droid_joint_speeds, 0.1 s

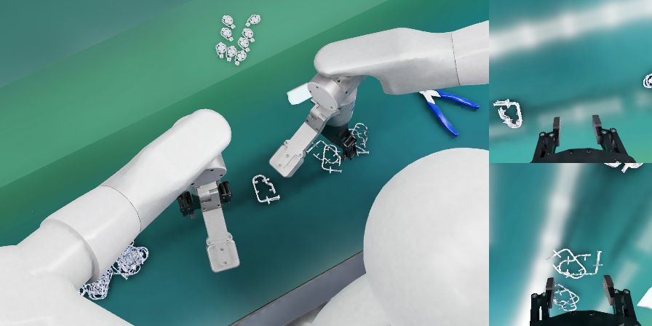R joints 83 38 -108 -96 7 40 65, 384 -161 38, -2 -6 -100, 95 32 -4, 62. L joints -98 28 119 -98 13 -31 -59, 372 105 82, 0 0 -100, 20 98 0, 42. Camera 19 227 1221, 32 -18 -93, -49 -87 0

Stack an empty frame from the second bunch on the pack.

[-0.02, 0.01, 0.04, 0.01, 0.03, 0.15, -0.05, 0.11, -0.10, 0.31, 0.06, -0.12, 0.10, -0.19, 0.04, 0.39]
